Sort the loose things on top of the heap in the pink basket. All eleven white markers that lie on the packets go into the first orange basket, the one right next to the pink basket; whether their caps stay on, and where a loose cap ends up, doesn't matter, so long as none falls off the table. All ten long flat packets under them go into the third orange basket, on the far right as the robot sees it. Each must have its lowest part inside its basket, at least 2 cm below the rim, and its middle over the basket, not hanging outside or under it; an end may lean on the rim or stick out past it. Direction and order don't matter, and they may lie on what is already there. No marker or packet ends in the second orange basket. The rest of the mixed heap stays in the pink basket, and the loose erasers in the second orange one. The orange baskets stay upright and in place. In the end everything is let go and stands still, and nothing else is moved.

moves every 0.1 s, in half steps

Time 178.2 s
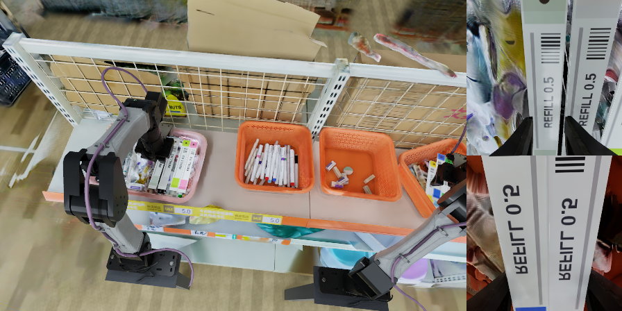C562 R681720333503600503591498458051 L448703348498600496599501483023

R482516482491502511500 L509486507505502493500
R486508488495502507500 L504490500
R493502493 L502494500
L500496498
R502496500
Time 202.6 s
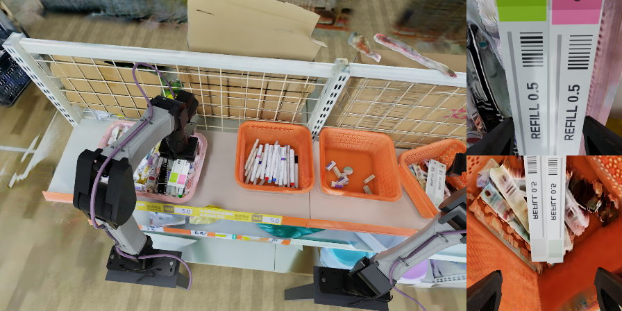C562 R679695331504600509590500457067 L466699346500600497599500483051

L499472494
L500478496
L500486496
L500496498
hold
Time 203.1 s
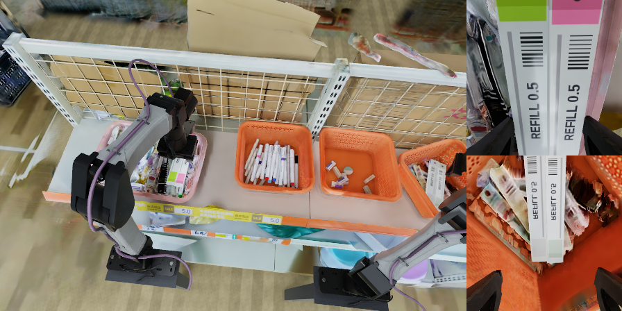C562 R679695331504600509590500457067 L466695345500600498599500483051

hold
hold
R472498501509498509514 L525496503500496484500
R444492505518496516514 L547488504502492468500
R416486506529494525508 L565482506502490453500
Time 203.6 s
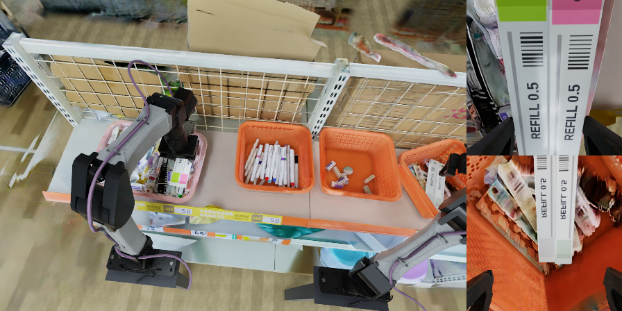C562 R674697330498599511590506457080 L469695345507600497599492486051

R406468509537494526500 L576476511506488447500
R405456518543494525500 L582476512505488443500
R406456522545496525500 L586480510505488441500
R404464520544496527500 L586484508503488441500
R402468520544494529500 L586482510503488439500
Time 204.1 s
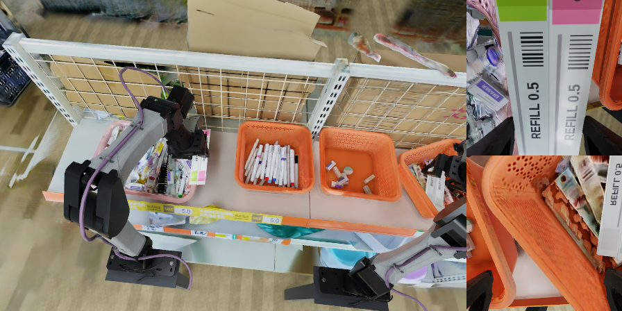C562 R656693331482593531588530463081 L483690345538592500592462494051

R402466520544494529500 L588478513505488439500
R400464522546494529500 L590474513504488437500
R400462522546494529500 L592472515506488437500
R400462522546494531500 L595468517506488437500
R398460524546494531500 L597466516508492437500
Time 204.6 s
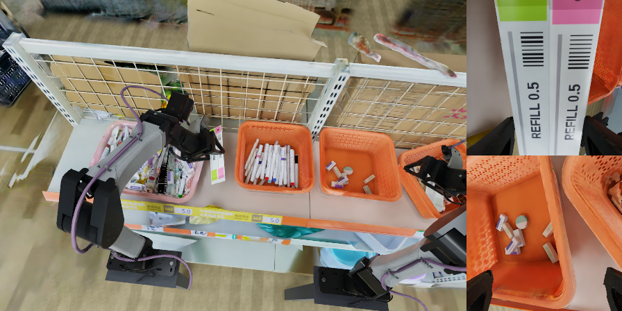C562 R639689332466579550582552474081 L496687346566575506575434503051

R394462525546494531500 L597464518508494437500
R394460523546494533500 L601460518506506437500
R398458522546494533500 L603456520503516439500
R400458522546496533500 L607456517503526439500
R400458520546496533500 L606470513499532442500
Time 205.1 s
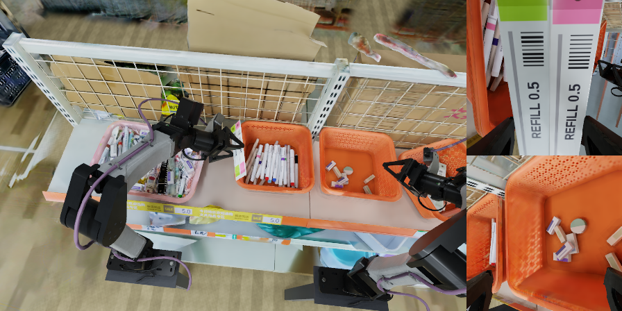C562 R619686334451558565571570490081 L512683347587550502550413504051

R399460518536492534500 L606470509499534442500
R403458518526488535500 L604462508501534441500
R405462518515484537500 L604456508503536441500
R403470512505482538500 L601450506505536439500
R400474506499482538500 L597450506505536439500
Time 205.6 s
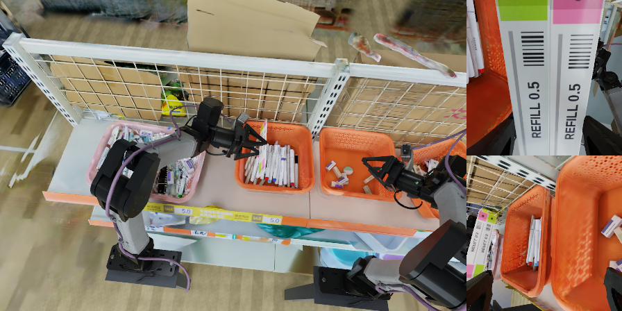C562 R601682337436542564557582503081 L530682349596522484523403506051

R400476502496482537500 L591450501507534441500
R399476500494482537500 L562452498511526454500
R402476502494482537500 L534454494514518466500
R404476504492480537500 L513458490515512478500
R406476503492480537500 L505472491516508484500
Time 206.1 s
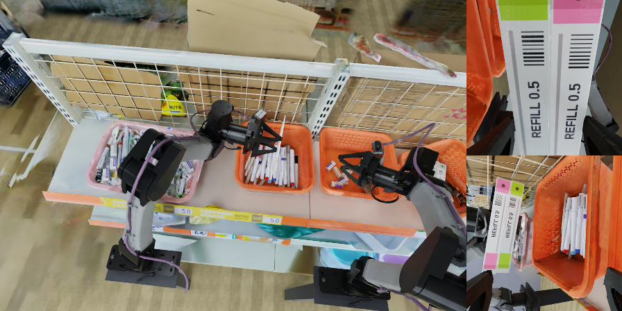C562 R581681338421532552539592503081 L540677349596502473504400507051

R406474505494480537500 L505488493513506490500
R406474503494480537500 L503496496511504493500
R408470505496480537500 L503498496509504493500
R410464507498480534500 L504500498509502493500
R410462509498480534500 L504502500507502495500
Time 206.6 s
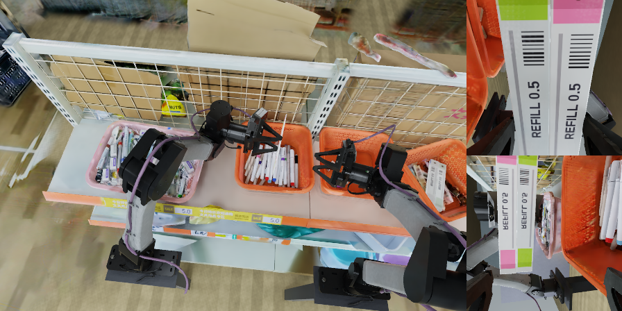C562 R562680338410518539519598498081 L540675348596500471501400503051

R411466511498480534500 L502504500
R413466511498482532500
R421462512501486528500
R443458509509492521500
R455462512512500513500
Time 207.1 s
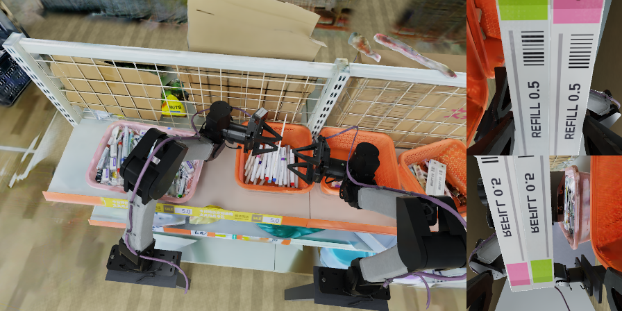C562 R546679340404505526503600492081 L540675348596499471500400501051

R461468513511504509500
R461476513511504505500
R468482516508506503500
R474484517508506503500
R484486514508508503500
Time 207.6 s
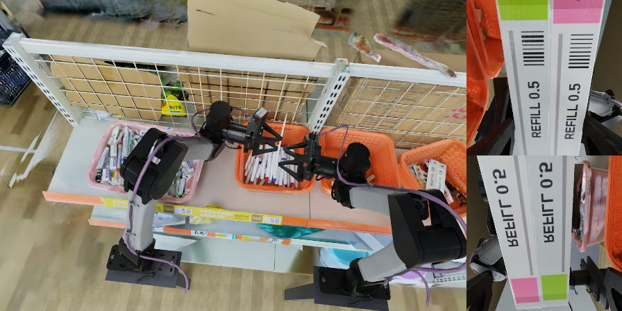C562 R539677340403503525501600493081 L540675348596500471500400501051

R484488514508506501500
R486488514508506501500
R481486512508504501500
R481490512506504501500
R485492512506504501500
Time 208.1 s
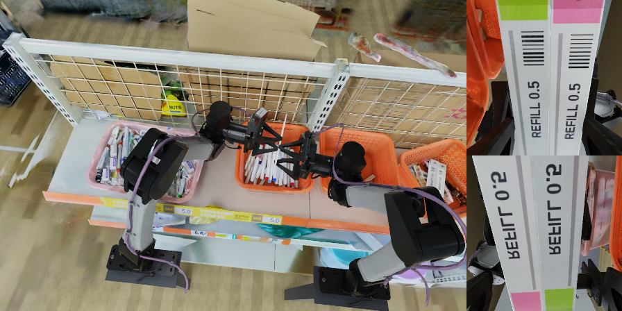C562 R536677341403502526501600494081 L540675348596500471500400501051

R491494511506506501500
R495492509506506501500
R497490506506504501500
R497490504506504501500
R497490504506504501500
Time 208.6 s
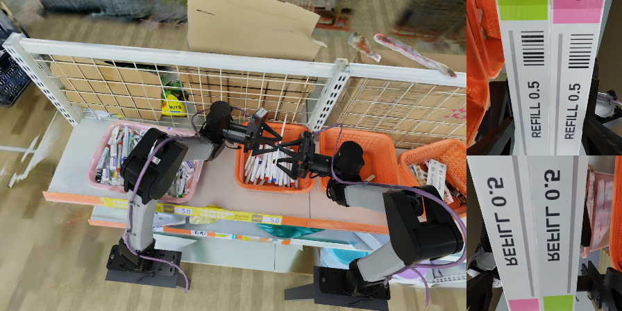C562 R536677342404503527501600494081 L540676348596500471500400501051

R497490504506504501500
R498492502
R500492502
R500496500
hold
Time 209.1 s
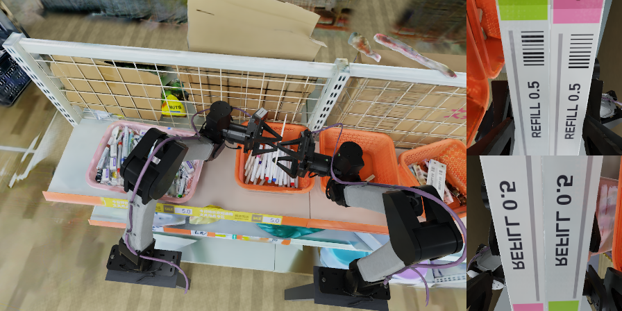C562 R536676343404501529500600497081 L540676348596500471500400501051

hold
hold
hold
R500500498498498500464
R500500498498498500464
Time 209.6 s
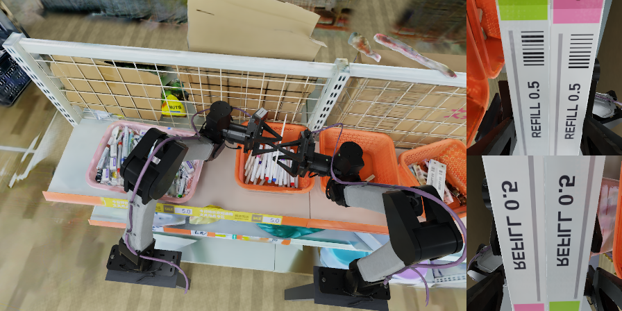C562 R536676343404501529500600497058 L540676348596500471500400501051

R500500498500498500480
R500500498500498500494
R500500498500498500494
R500500500500500500495
R500500500500500500505 L500498500500500500518
L500498500500500500518
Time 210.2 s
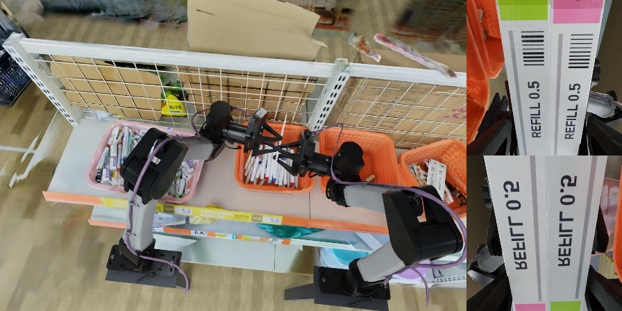C562 R536676343404501529500600497050 L540676348596500471500400501062

L500498500500500500512
hold
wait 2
R527502493503506492500 L488498503500496504500
R555502487504512483500 L477498507503492508500
R578502480509516477500 L466496506505488511500
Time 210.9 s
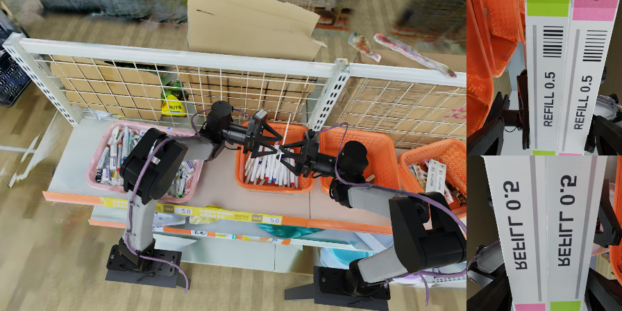C562 R540674342405504532504600499051 L539677349596502472503400502068

R590510479509518473500 L457488507508486513500
R590530479504516469500 L450486504510484513500
R588544477498516468500 L452492502508486515500
R588544477498514468500 L451502496506486517500
R586536477500514470500 L451502496506486517500
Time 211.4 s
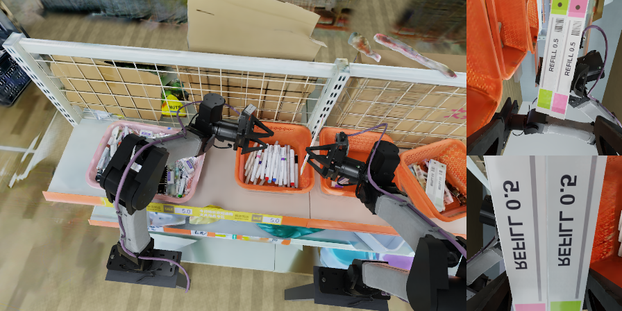C562 R559675341414517548522598503051 L532674351598511481511401497068

R586524479504512469500 L449502494506484517500
R584520480507512471500 L449500492506484517500
R584516478507510471500 L448500490506484517500
R582516476507510471500 L450498490506486517500
R582514476509510471500 L448500490506486517500
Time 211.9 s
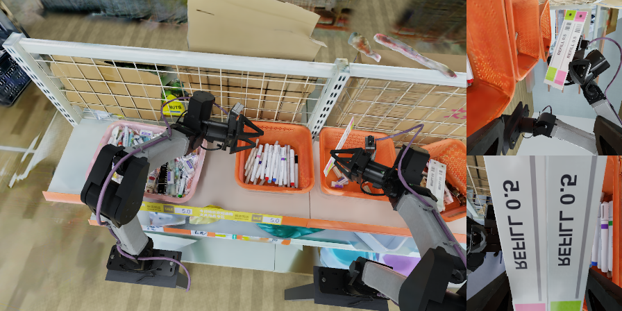C562 R578677341426530560540592504051 L524673351597521490520402495068

R580512476509510471500 L448500490506486517500
R582512478509512471500 L448502488506484517500
R582510480508512469500 L448500486506486517500
R582512482508514469500 L450500486506486517500
R583516484507514471500 L450500488504486518500
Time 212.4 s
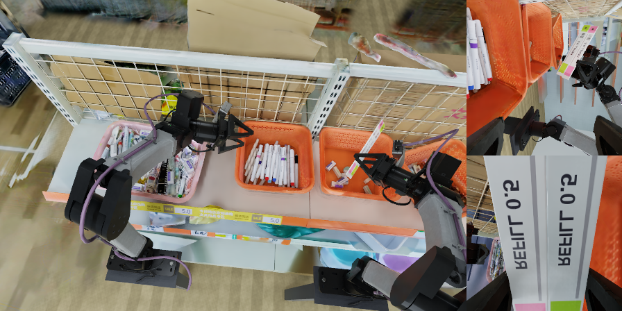C562 R596678339440538570557582504051 L516671350595530500530405492068

R585522484492510471500 L448502488504484518500
R587524485476504469500 L448502486504484518500
R587524485466502468500 L448502486504486518500
R582530476458500469500 L448502488504486520500
R577538467452500472500 L448502488504486520500
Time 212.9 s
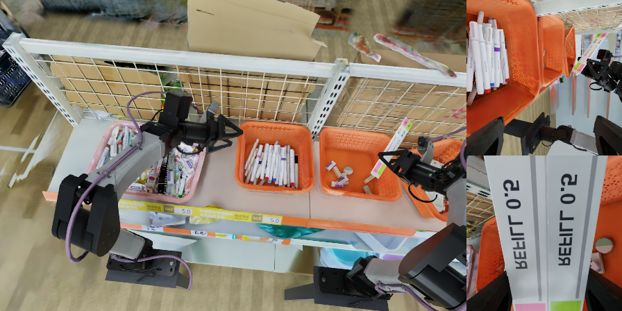C562 R616679340455557569573568492051 L508670350591539510540409493068

R574542463450502474500 L450500488506486517500
R576542463450502474500 L450494488508486517500
R578540460448504474500 L450494488508486517500
R582538462448504474500 L448498488506486517522
R582536462448504474500 L448498490506486517522
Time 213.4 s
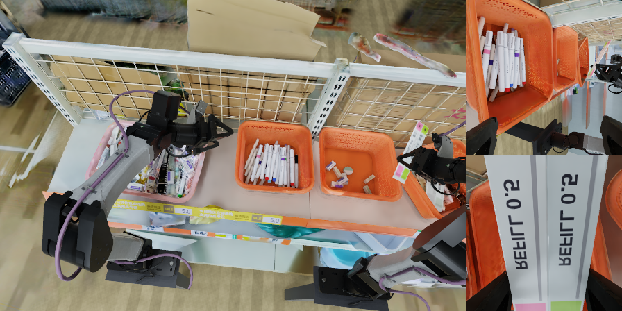C562 R634683339471580553584547474051 L500669349586547520549413493083

R582536462448504474500 L448498490506486517512
R584536460448506474500 L450496490506486517500
R584534460448506474500 L450494488506488519500
R585534457448506474500 L450492490506490519500
R585532457448506474500 L450490490507492521500
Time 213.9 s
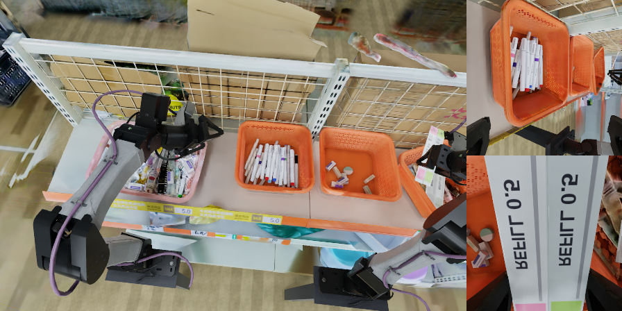C562 R652687337491594532590521462051 L491669349578556527559419495089

R587534455449508476500 L450488490509496523500
R585536455455506481500 L452490488509498525500
R583540454462506486500 L452492488507500527500
R581544454471504493500 L452492486507500527500
R578548458480500500500 L450494486507500527500
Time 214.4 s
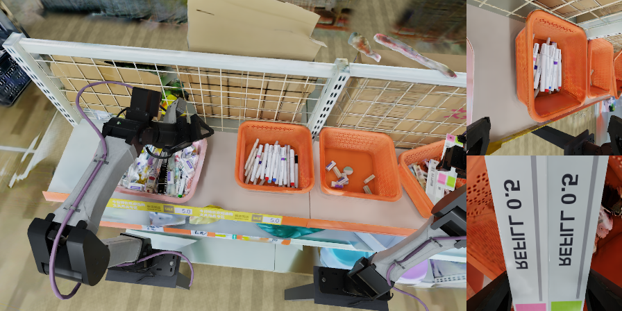C562 R671693335506599515590501456051 L484668349569565531570429493089

R562562464481498506500 L450496484505500528500
R549574470481498508500 L448496484505500528500
R521588475477496513500 L433492482509500537500
R506596479475496513500 L417492480510498547500
R498582482479498511500 L405490477510498553500
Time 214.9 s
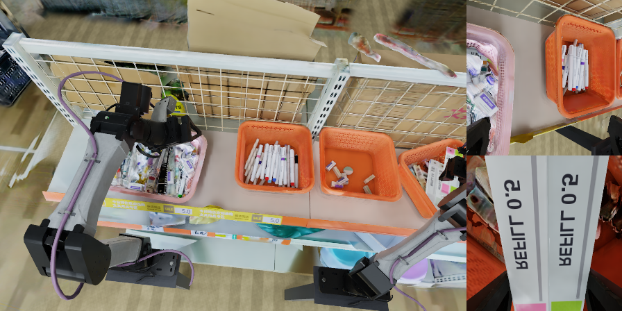C562 R679707332503600505590500456051 L473667348554576535583445491089

R496568482483498508500 L398492476511498557500
R492554483489498507500 L394494475509500559500
R486550482489498509500 L400496474507500558500
R484546482489498509500 L423496477506500546500
R484544482489498509500 L433496478505500540500
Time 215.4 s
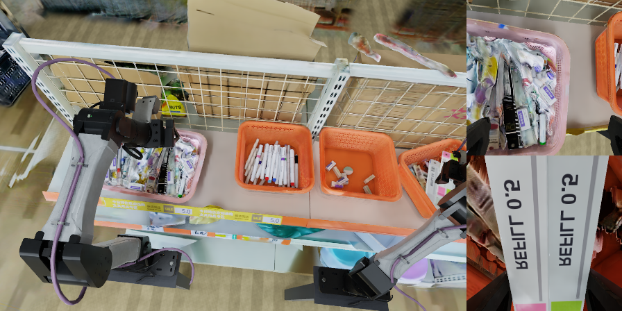C562 R681713332504600504590498456051 L457666347528587540596474489089

R484542482489498509500 L441494481506500534500
R482540482489498509500 L444492485506500530500
R481538480489498511500 L452490486505500526500
R479536480489498511500 L460488487505500522500
R479534480489498511500 L470490487504500516500
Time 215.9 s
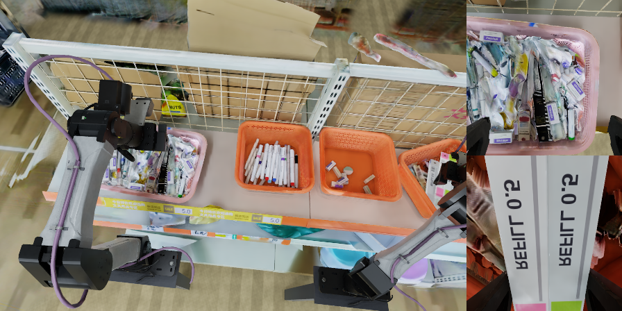C562 R681715332504600504590498456051 L449666346515590541599489488089

R479534480489498511500 L472488487506498513500
R479534480489498511500 L472488487506498513500
R479534478489498511500 L472490487506498513500
R477536479489498511500 L473492489504498514500
R477534479489498511500 L476494489503498512500
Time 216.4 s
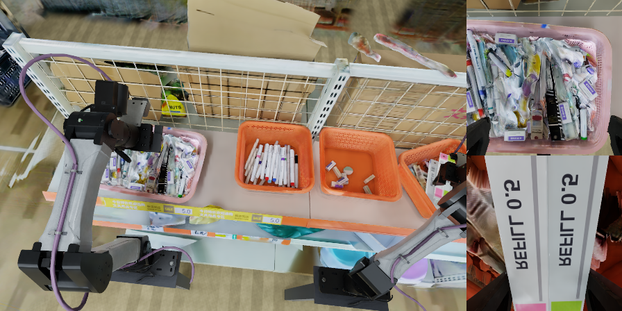C562 R681717332504600504590498456051 L446665345509590544599496487089

R479530478489498511500 L483496490501498508500
R479526480489498511500 L487496490501498506500
R479526480489498511500 L489496489
R479526480489500511500 L491494489
R479526480489500511500 L493494489
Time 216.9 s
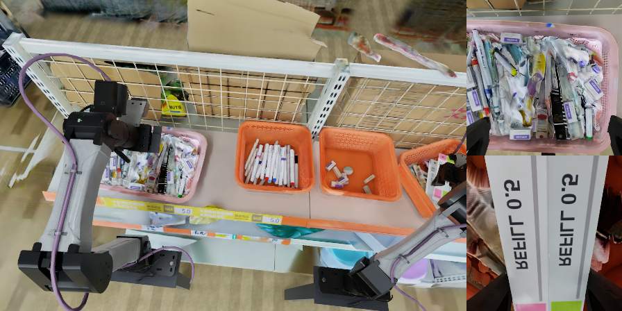C562 R681718332503600504590498456051 L444665345507590544599498487089

R479522480491500509500 L493494491
R484514484493500507500 L495496495
R491506489495500505500 L498498496
R498498496
hold
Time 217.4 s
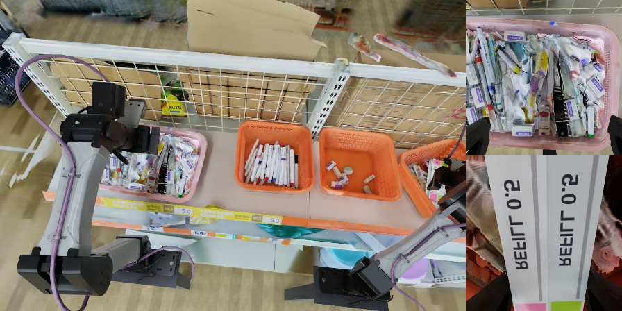C562 R678721330499600499590501456051 L444665344506590544599499488089

R504496502
R504494503
R504494503
R504496503
R504496503
R502498502
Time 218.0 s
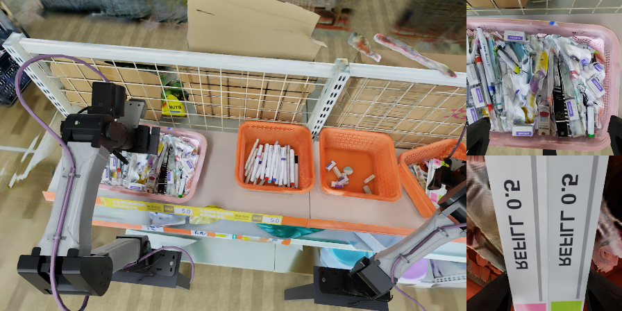C562 R678720330499600499590500456051 L444665344506590544599499488089

hold
hold
hold
R502498502502500500517
R502498502502500500517
R502500502500500500512
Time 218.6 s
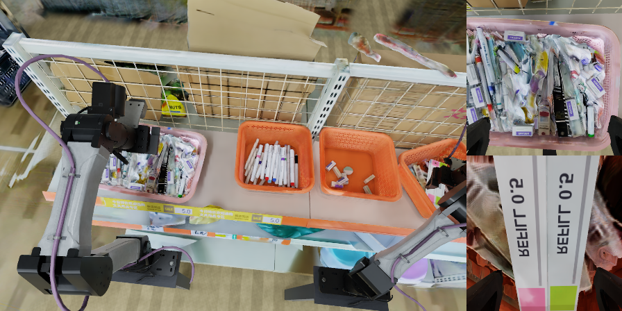C562 R678720330499600499590500457066 L444665344506590544599499488089

R502498502
R502500500
hold
R498474498502500500500
R498446498506500497500
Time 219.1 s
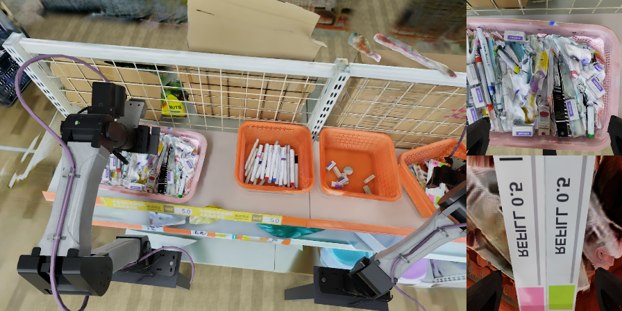C562 R679719330500600500590500457067 L444665344506590544599499488089

R498418498510500497500
R498396500511500495500
R498378502515500492500
R498372502517500492500
R494390497514500496500
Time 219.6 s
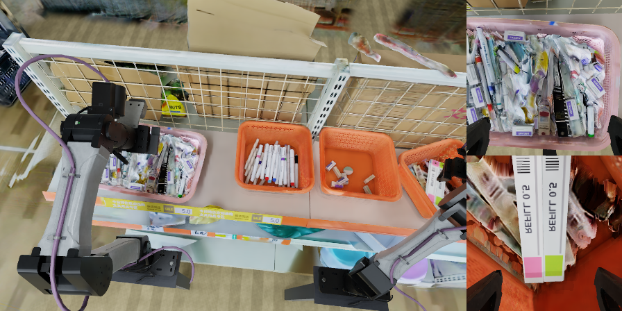C562 R680705331504600504590498457067 L444665344506590544599499488089

R491412495512500499500
R487442494508500501500
R485462494506500501500
R489468495
R492468499508500499500
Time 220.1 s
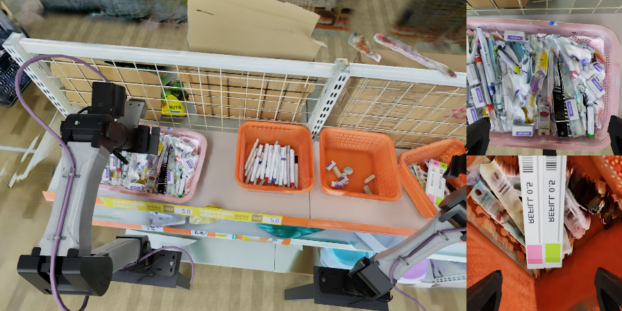C562 R679699330503600505591499457067 L444665344506590544599499488089

R494468499508500499500
R494468501508500497500
R496472500506502497500
R498482500
hold
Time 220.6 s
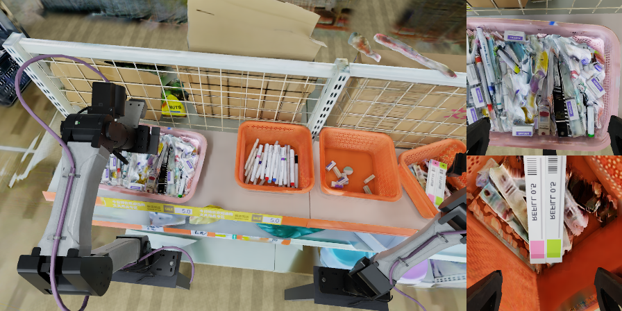C562 R679695330505600509591500458067 L444665344506590544599499488089

R500506500
R502506500
R502506502
R502506502
R502504502
R502504502
R502504500
R502506500
R502506500
R502506500
R502506500
R502506500
R502506500
R500504500
hold
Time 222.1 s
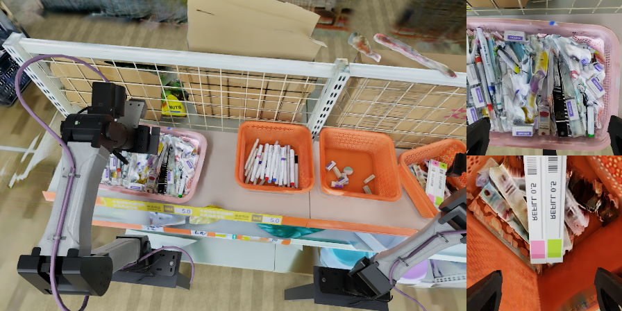C562 R679695330504600509590500457067 L444665344506590544599499488089

hold
hold
hold
hold
hold
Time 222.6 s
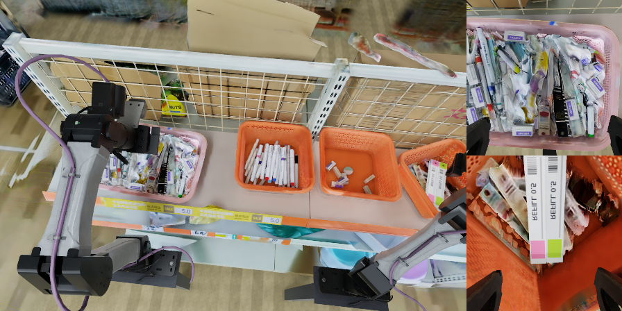C562 R679695330504600509590500457067 L444665344506590544599499488089

done
